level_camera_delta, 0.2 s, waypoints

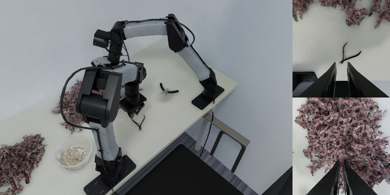R -177 692 810, -25 95 -17, -53 1 85, 11. L -56 721 592, -1 100 -1, 74 1 67, 28. Camera 787, 0 72 69, 100 0 0

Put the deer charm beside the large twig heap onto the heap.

R481509485501515498495 L503504504501501499499
